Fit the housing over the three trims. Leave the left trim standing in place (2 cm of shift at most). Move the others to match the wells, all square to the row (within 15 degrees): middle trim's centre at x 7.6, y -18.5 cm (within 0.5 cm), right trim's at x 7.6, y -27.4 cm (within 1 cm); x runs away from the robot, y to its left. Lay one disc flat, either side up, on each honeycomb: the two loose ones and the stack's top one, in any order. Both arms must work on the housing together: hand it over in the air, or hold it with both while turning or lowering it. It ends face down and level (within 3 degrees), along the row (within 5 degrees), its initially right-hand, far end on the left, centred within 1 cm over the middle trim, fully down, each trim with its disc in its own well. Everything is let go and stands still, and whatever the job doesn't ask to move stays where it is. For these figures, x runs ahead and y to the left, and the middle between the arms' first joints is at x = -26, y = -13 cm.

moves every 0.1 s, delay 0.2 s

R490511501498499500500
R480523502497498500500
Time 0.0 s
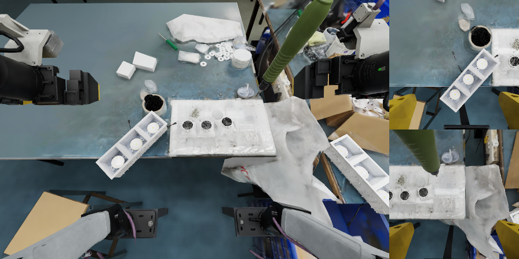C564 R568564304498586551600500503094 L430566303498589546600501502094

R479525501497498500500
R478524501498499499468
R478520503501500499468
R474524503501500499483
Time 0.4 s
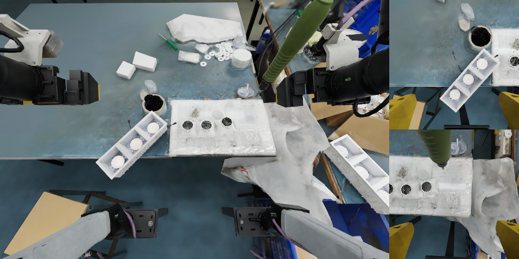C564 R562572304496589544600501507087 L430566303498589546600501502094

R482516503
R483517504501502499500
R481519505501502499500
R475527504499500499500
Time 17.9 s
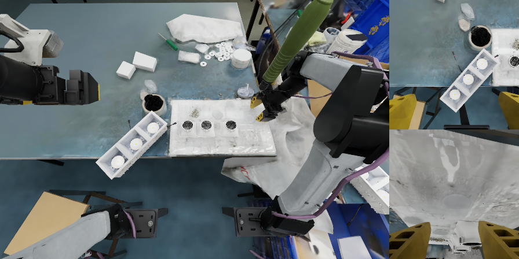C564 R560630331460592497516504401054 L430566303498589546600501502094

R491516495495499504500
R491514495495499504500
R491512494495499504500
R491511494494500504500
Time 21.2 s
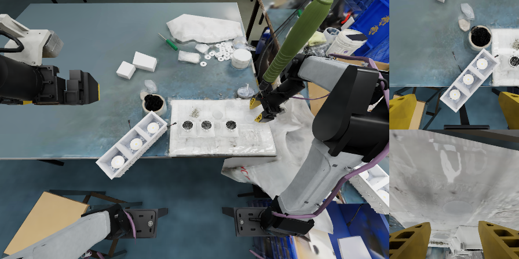C564 R560632331460592497516504401054 L430566303498589546600501502094

R495519494494500504500
R494519494494500504500
R494520494494500504500
R493519494495500504500
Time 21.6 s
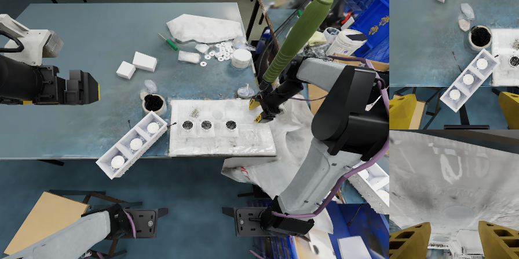C564 R560634331460592497516504401054 L430566303498589546600501502094

R493517494495500504500
R493514494495500504500
R493512494495500504500
R493512494495500504500
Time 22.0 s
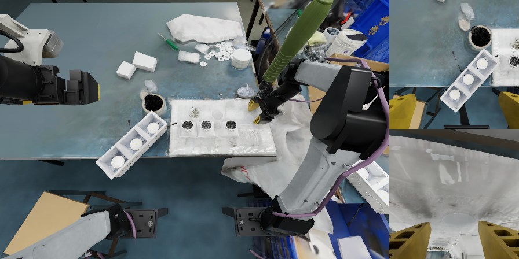C564 R560636331460592497516504401054 L430566303498589546600501502094

R493512493495499504500
R493512493494499504500
R493512493494500504500
R493512493494500504500
R493511493495500504500
R493511493495500504500
R493511493495500504500
R493510493495500504500
R493510494495500504500
R494510494495500503500
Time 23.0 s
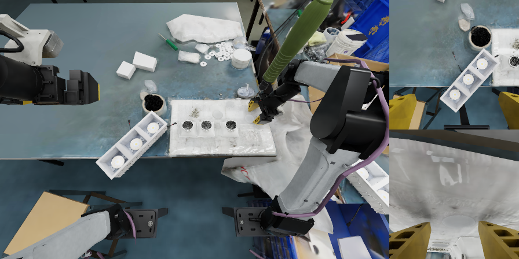C564 R560637331460592497516504401054 L430566303498589546600501502094

R495508494495500503500
R495507495496500503500
R496507495496500503500
R495507495496500503500
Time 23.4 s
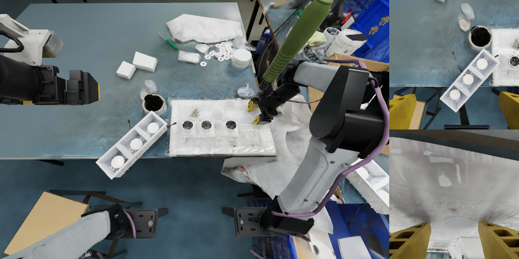C564 R560638331459591497516503401054 L430566303498589546600501502094

R495507495496500503500
R495507495496500503500
R496507495496499503500
R496507494496499503500
R496506495496500502500
R496506495496499502500
R497507495496499502500
R497506495496500502479
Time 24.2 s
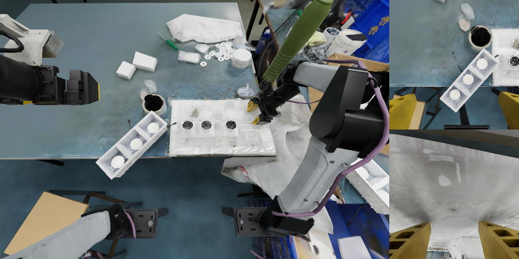C564 R560638331459591496516503401054 L430566303498589546600501502094

R497506495496500501479
R497506496497499501489
R498506497497499501500
R499506497497500501500
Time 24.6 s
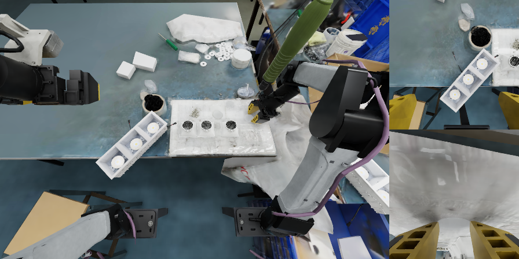C564 R559638331458591496516502401034 L430566303498589546600501502094

R499506497497500501500
R500492493497500501500
R501477488497500501500
R504477474497499501500
R507477463
R510478455
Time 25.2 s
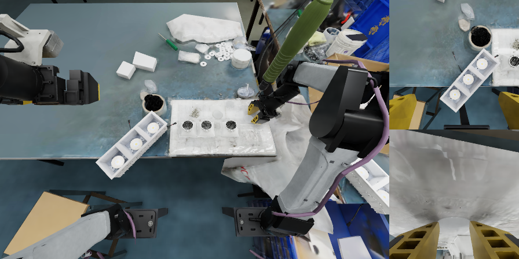C564 R559637329457590494516501401034 L430566303498589546600501502094

R512482453
R512486455
R512489457502498498500
R512490459503497498500
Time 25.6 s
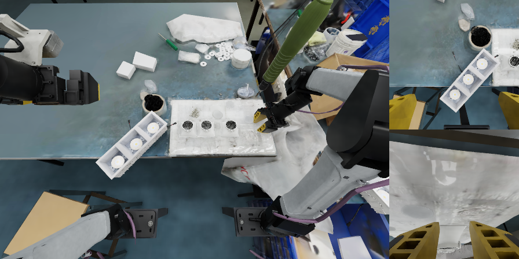C564 R562633313455589492514498401034 L430566303498589546600501502094

R513490459503497498500
R513491460503497498500
R503490459503495498500
R492489459502492498500
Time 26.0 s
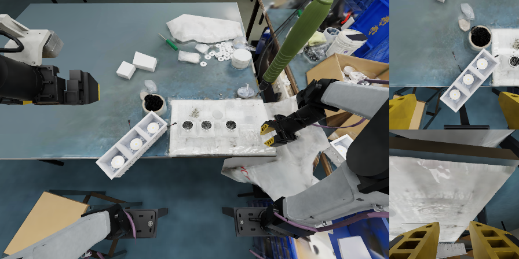C564 R565631301455589492514498401034 L430566303498589546600501502094

R486489463502491498500
R476488477502490498500
R465488488501489499500
R458488494500489499500
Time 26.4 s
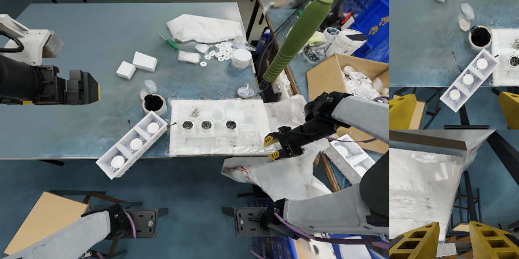C564 R564629289457590493517500401034 L430566303498589546600501502094

R455488497499491500500
R456488500498494500500
R455488502498495501500
R455487505499496501500
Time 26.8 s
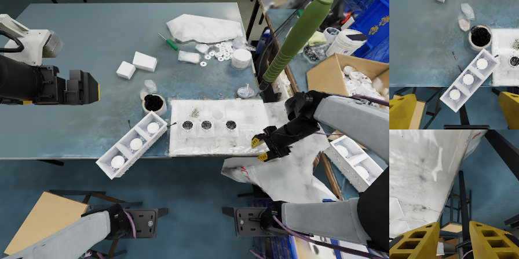C564 R551627287460591487532501405034 L430566303498589546600501502094

R456485509501496501500
R456484512502496501500
R456486516502495501500
R456488517501495501500
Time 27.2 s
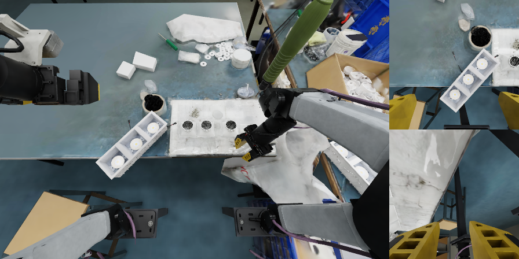C564 R537625287461590481541499409034 L430566303498589546600501502094

R457491518500494501500
R458493522500493501500
R460493525500492501500
R461493527500491501500
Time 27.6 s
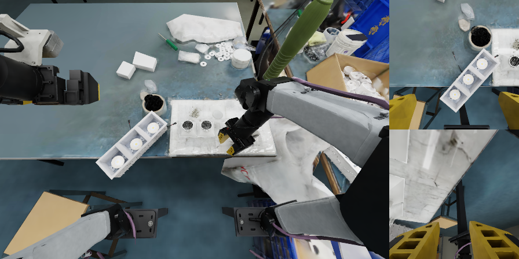C564 R523622291463591479550500413034 L430566303498589546600501502094

R464494526499490500500
R466495526497489500500
R467495525497489500500
R469496524497488500500
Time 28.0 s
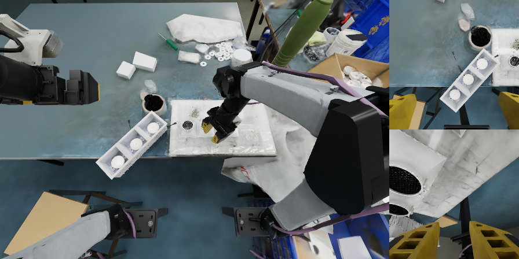C564 R510621302465591477558502419034 L430566303498589546600501502094

R470496521497487499500
R472496518497487499500
R481497510496489499500
R487502504496491498500
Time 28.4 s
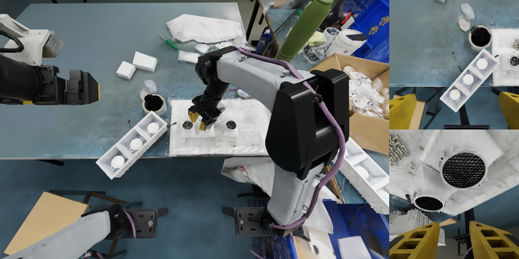C564 R499621313467591474567504426034 L430566303498589546600501502094

R491505502496492497500
R490507503496493498500
R491507503497493498500
R494506499497494498500
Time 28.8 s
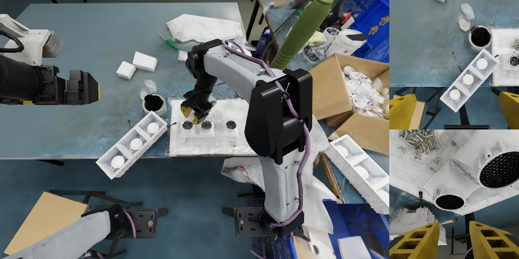C564 R494621318468590471572503431034 L430566303498589546600501502094

R498505497498496498500
R500506495498497498500
R500508495498497498500
R500511495498497498500
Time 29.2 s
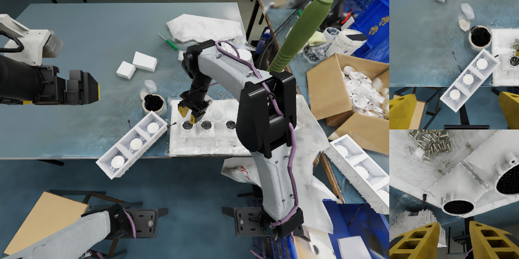C564 R492623319470590469574502433034 L430566303498589546600501502094

R500514495498497498500
R500514496498498498500
R500512496499498498500
R499509497
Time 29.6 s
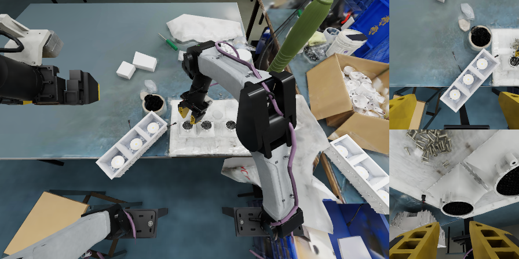C564 R492624319470590468575502434034 L430566303498589546600501502094

R499508497
R499506498
R499505497
R500505497
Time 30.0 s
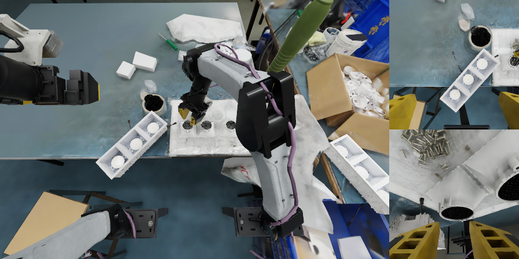C564 R492626319470590468575501434034 L430566303498589546600501502094

R500505497
R500505497
R500505497
R500505497
R500505497
R500505497
R500505497
R500505497
R500504497
R500503498
R501502499
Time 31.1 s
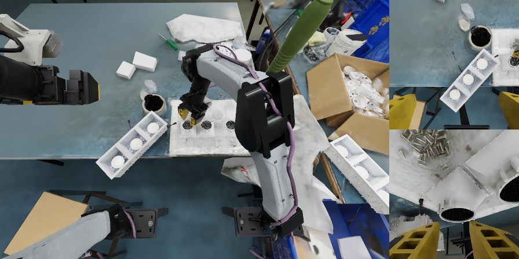C564 R492627318471590468576501434034 L430566303498589546600501502094

R501502499
R501501499
R501501499
R501501499
R500501499
R500501498
R500501499
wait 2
R507487497500501499500
R513474495501503498500
R525475487502505496520
R535477480505508495520
R541479478508510494511
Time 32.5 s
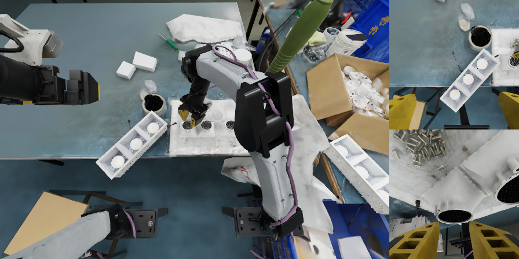C564 R493627316474590466576497435042 L430566303498589546600501502094

R541481487512511495500
R539486493514511495500
R539491492513511495500
R539493491513512494500
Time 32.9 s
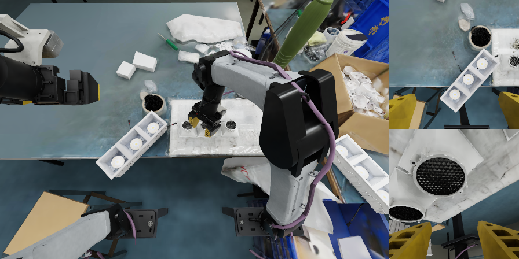C564 R505624306479592469571493430053 L430566303498589546600501502094

R539493491513512494500
R539492491514512494500
R539493490513511494500
R540494489513511493500
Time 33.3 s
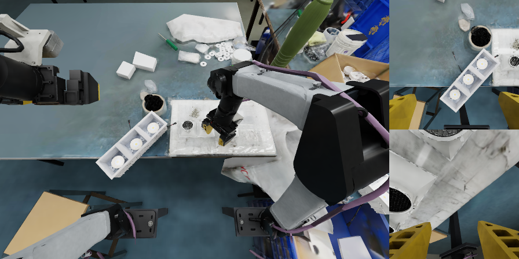C564 R518625299483596476564492423053 L430566303498589546600501502094

R540494489513511493500
R542495490512512493500
R543495490512513494500
R543496491511513494500
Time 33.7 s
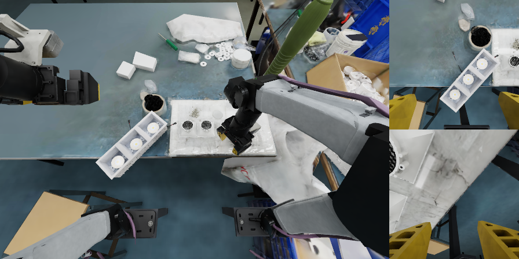C564 R532625291488598486555494416053 L430566303498589546600501502094

R544498495509515498500
R545498501507517502500
R536498505506514503500
R529498510505514507500
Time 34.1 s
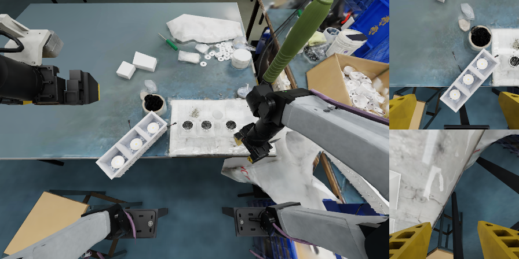C564 R544625288490599492542497409053 L430566303498589546600501502094

R524498515504514511500
R523499520503515515500
R523499525502516517500
R518498534503515519500
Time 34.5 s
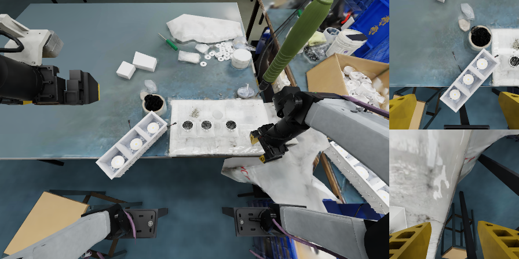C564 R555627289483598494524498403053 L430566303498589546600501502094

R516497539503516519500
R508499545503513516500
R500500547503510513500
R495499546503508511500
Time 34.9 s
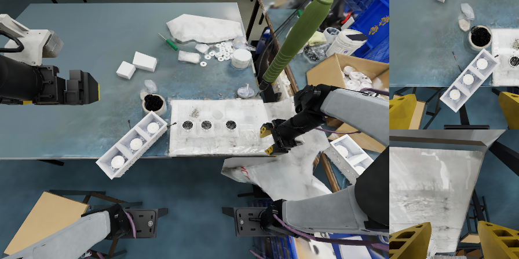C564 R564630299465593496505498400053 L430566303498589546600501502094

R490499547503506508500
R487500548503504505500
R485501547503503503500
R489499536503503502500
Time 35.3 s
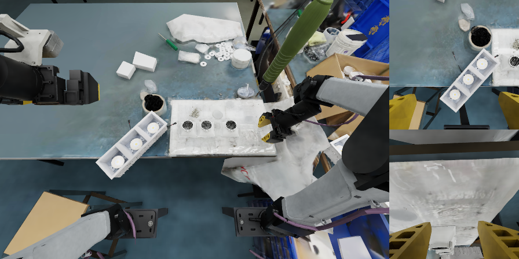C564 R563632313458591497501498400053 L430566303498589546600501502094

R492499531503504501500
R494498527502504501500
R494498528502503501500
R494498526502502501500
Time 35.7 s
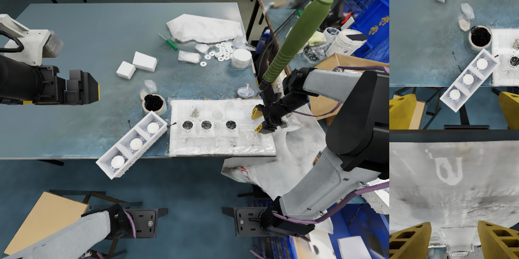C564 R560634321457590498501498400053 L430566303498589546600501502094

R494497521502502501500
R495496517502502501500
R496496514502502502500
R497496513501502502500
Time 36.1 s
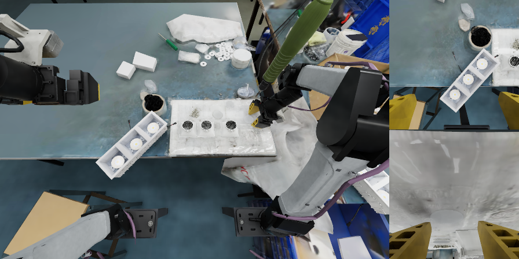C564 R558636327458591498501499400053 L430566303498589546600501502094

R496495508501502502500
R495493502
R494492498
R495492498
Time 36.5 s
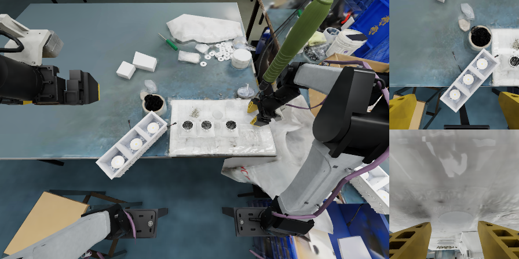C564 R558637330458591499501499400053 L430566303498589546600501502094

R496492499
R497490502503502501500
R497489503503502501500
R497489503503502501500
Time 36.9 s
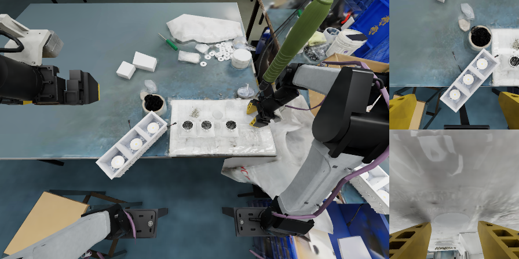C564 R557637328458591497501497400053 L430566303498589546600501502094

R497489504503502501500
R498489504503502501500
R498488504504502501500
R498488504504502501500
R498488504504502501500
R498488504504502501500
R498488504504502501500
R498488504503501501500
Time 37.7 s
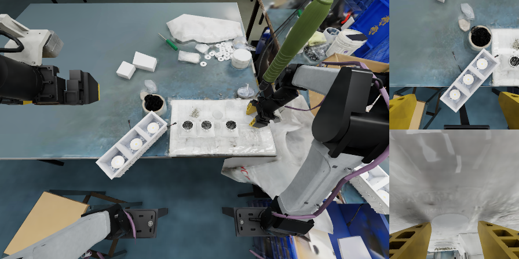C564 R557638328458591497500497400053 L430566303498589546600501502094

R498488504503501501500
R499488504503501501500
R499488504504501501500
R498488504504501501500
R499488504503501501500
R499488504503501501500
R499488504503501501500
R499488504503501501500
R499488504503501501500
R499489504503501500500
R500491503
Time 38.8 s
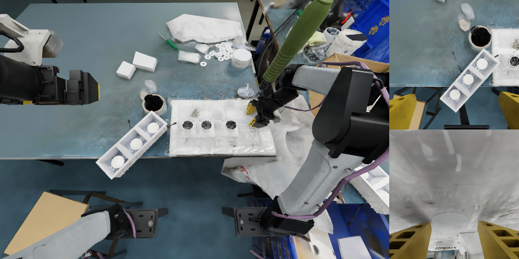C564 R556637328457590498500497400053 L430566303498589546600501502094

R500494502
R500498501
hold
hold
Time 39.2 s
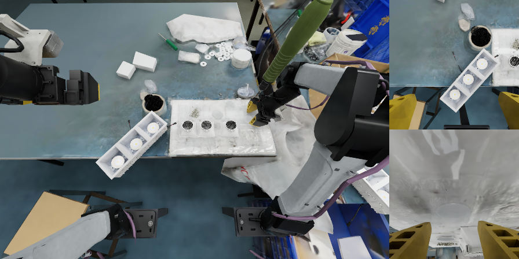C564 R556635329457590500499500400053 L430566303498589546600501502094

R501502501
R503505501
R504507501
R504510501
R504512501
R503514500
R502516499
R502516498
R502515497
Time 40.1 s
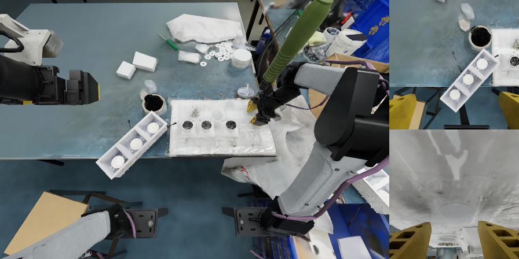C564 R557635330457590501499501400053 L430566303498589546600501502094

R502514497
R501514497
R501514497
R502514497
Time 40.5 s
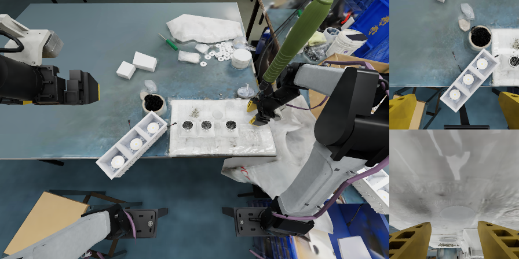C564 R557636330457590502499502400053 L430566303498589546600501502094

R502514496
R502514496
R501514496
R501514496
R502514496
R502513496
R502513496
R501513496
R501514496
R501514496
R502514496
R502513496
R502514496
R501514496
R501513496
R501514496
R502514496
R502513496
R502514496
R501515495497500501500
R501516495497500501500
R501518494496500501500
R501519493496500501500
R501518494496500501500
R501518494496500501500
R501517495496500501500
R501517495496500501500
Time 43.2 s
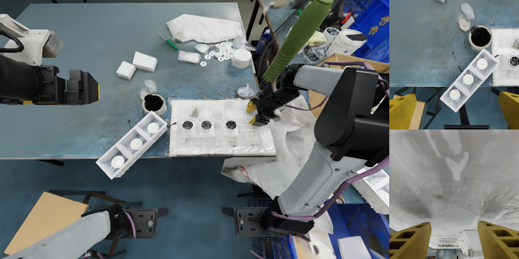C564 R556636330457590502499502400053 L430566303498589546600501502094

R501517495496500501500
R501517495496500501500
R501517495496500501500
R501515495497500501500
R501510496
R501510496
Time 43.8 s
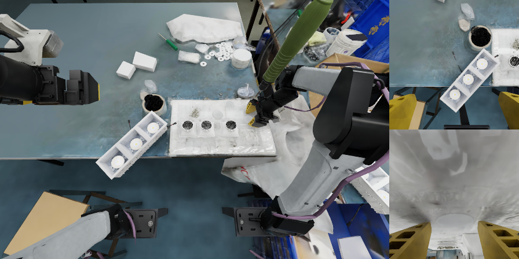C564 R556638329456590501499500400053 L430566303498589546600501502094

R501510496
R502510496498499498480
R503510496498499498480
R503510496497499498489
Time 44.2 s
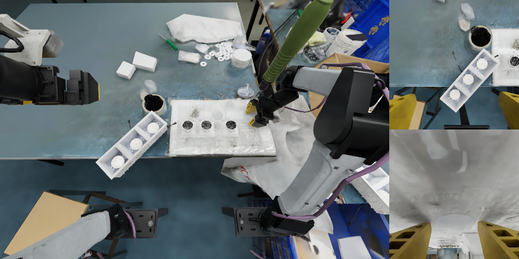C564 R556638330455589501498501400049 L430566303498589546600501502094

R503509496497499498500
R503510496497499498500
R504510496497499498500
R504510496497499497506
R504510496497499497500
R503510496497499498500
R504510496497499498500
R504510496497499498500
R504510496497499498500
R503510496497499497500
R503510496497499497500
R501501497497499498500
R500492498497499498500
R502483497497499498500
R505474496498500497500
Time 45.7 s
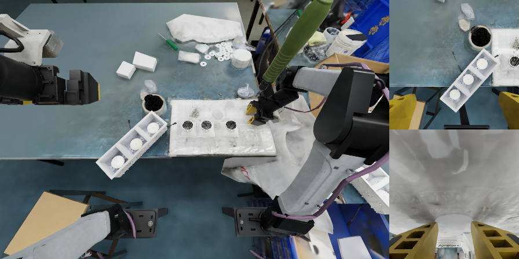C564 R556638330454589501498501400037 L430566303498589546600501502094

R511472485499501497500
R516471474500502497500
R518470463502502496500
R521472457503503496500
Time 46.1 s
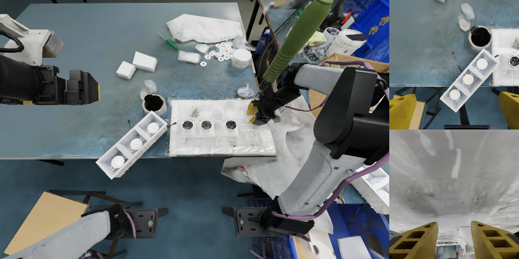C564 R556635327454589498498497400037 L430566303498589546600501502094

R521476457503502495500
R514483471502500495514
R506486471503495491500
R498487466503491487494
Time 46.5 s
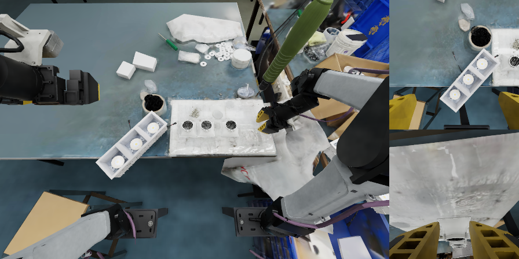C564 R562629315456590502493498400036 L430566303498589546600501502094

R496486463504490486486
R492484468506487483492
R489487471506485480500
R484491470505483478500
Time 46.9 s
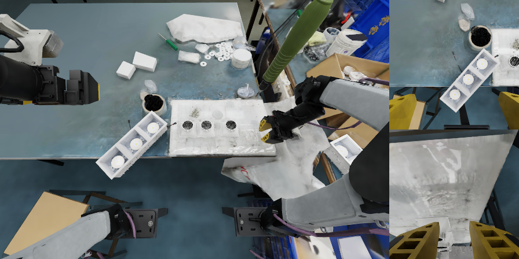C564 R561626304463593500498499400034 L430566303498589546600501502094

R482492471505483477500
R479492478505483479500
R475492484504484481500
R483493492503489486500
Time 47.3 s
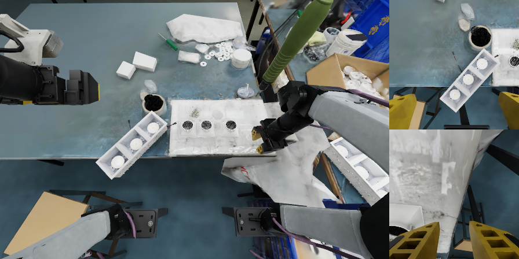C564 R552624293479598497519501402033 L430566303498589546600501502094

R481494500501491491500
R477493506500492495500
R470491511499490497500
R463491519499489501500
